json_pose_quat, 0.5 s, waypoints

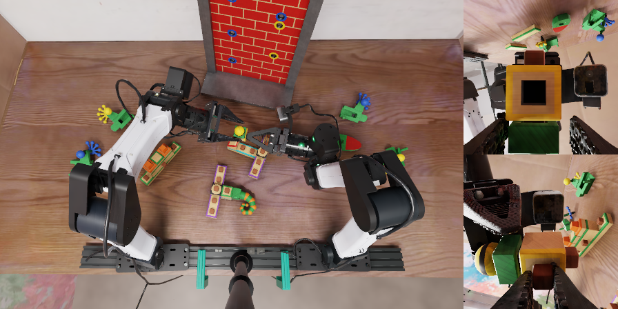R 303 -27 167, 21 98 -2, 24 -7 -97, 13. L 309 13 195, -8 -90 -43, 94 -21 26, 41. Camera 0 21 873, 34 1 -94, 0 -100 -1
{"right": {"position": [0.303, -0.027, 0.167], "rotation": [0.682, -0.713, -0.013, -0.163], "gripper": 0.013}, "left": {"position": [0.309, 0.013, 0.195], "rotation": [0.415, 0.700, 0.474, -0.337], "gripper": 0.041}}

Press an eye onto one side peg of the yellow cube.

{"right": {"rotation": [0.682, -0.713, -0.013, -0.162], "gripper": 0.000}, "left": {"position": [0.305, 0.010, 0.201], "rotation": [0.420, 0.695, 0.465, -0.352], "gripper": 0.042}}
